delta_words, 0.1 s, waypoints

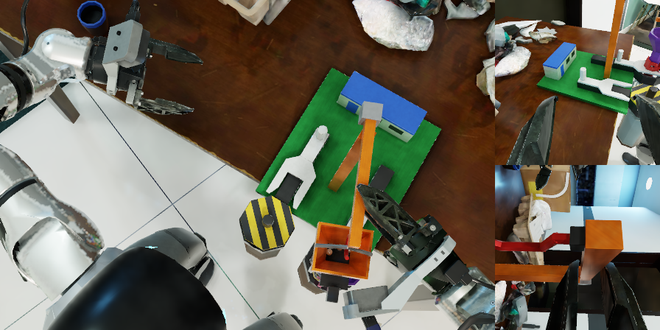R 129 684 134, -68 0 74, 0 -100 0, 14. L -77 799 305, 97 18 -17, -17 -1 -98, 64. Camera 987, 0 97 24, 100 0 0

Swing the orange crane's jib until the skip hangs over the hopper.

R right 5 up 1 near 4 tipaway 0 close 14 L right 0 tipaway 0
